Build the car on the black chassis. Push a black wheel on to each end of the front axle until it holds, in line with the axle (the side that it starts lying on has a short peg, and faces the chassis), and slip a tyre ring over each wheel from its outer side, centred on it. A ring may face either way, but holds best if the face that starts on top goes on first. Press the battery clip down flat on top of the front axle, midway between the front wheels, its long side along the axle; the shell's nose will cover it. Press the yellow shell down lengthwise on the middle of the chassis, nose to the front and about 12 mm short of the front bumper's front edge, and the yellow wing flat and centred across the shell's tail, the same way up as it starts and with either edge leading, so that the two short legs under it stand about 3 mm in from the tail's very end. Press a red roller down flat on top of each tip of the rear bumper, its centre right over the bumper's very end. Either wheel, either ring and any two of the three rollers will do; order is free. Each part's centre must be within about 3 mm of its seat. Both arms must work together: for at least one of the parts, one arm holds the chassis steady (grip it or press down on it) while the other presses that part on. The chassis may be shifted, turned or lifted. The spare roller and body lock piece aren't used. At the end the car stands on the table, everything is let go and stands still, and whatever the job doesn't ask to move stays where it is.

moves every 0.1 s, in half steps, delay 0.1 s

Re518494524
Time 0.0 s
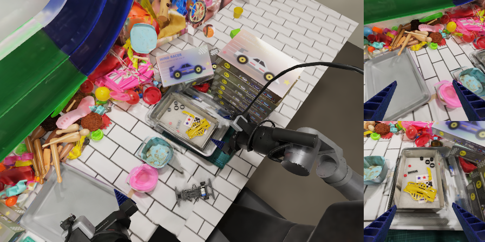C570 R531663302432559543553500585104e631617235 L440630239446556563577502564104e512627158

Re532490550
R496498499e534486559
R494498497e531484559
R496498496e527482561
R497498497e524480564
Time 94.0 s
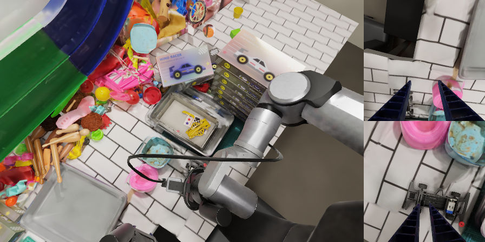C570 R501671254466594502508500600019e562588297 L465660215499600498407499538051e459578150

R491468565500478503500
R497482568500480500500
R493486549500488503500
R493490549500490503500
R494492559500482503500
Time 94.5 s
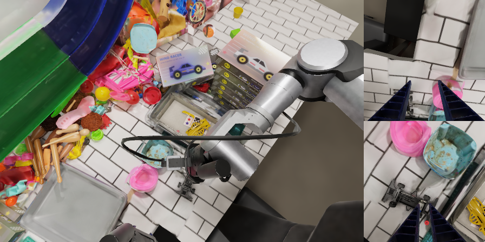C570 R501666268465594495490501599019e571577307 L465660215499600498407499538051e459578150

R493490578501482501500
R496492552500490500500
R491492554500490503500
R494492562500482503500
R494490579503484503500
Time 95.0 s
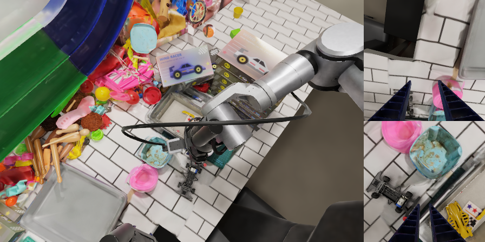C570 R501665284466593490474501597019e578572311 L465660215499600498407499538051e459578150

R493492552500490503500
R491496554500490503500
R493498564500482503500
R494502579501484501500
R494502554500492500500
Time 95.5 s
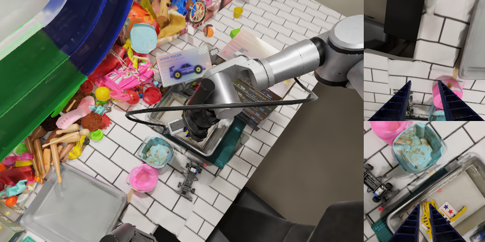C570 R500664300466593485459500591019e580571312 L465660215499600498407499538051e459578150

R491522534500490500500
R487538524499484501500
R490540527500490500500
R490530524501492501500
R491524517499492501500
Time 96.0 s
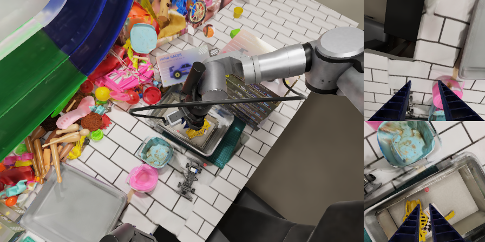C570 R498671307468593481449500586019e577576310 L465660215499600498407499538051e459578150

R496516510
R496514504500498500500
R496516499500496500500
R496514496500496500500
R496512499
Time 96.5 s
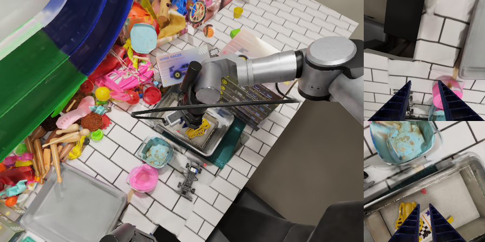C570 R497675308469593480446500584019e574579308 L465660215499600498407499538051e459578150

R496512499500496500500
R496512499
R496510499500498500500
R499506499
hold
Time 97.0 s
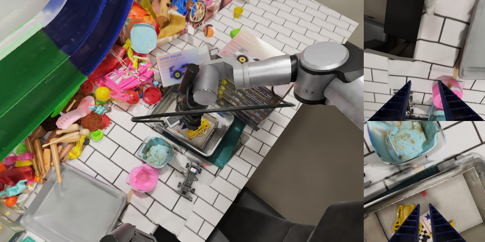C570 R496678307470593479444500583019e572581306 L465660215499600498407499538051e459578150

hold
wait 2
R490512496
R486522491500498503500
R490518493
R499516501
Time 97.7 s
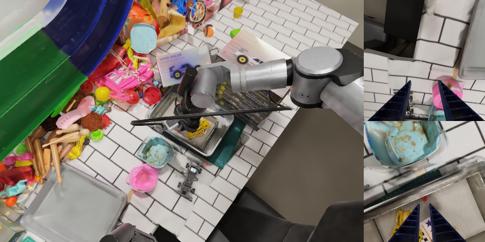C570 R494681306469593478443500582019e571584305 L465660215499600498407499538051e459578150

R496518501
R497518500
R497514500
R497512500
R497512500
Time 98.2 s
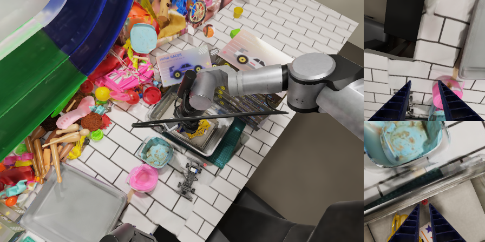C570 R494685306469592478443500582019e569586303 L465660215499600498407499538051e459578150

R497512500
R499512501
R500506500500500500481
R500502500500500500481
R500502500501500499489
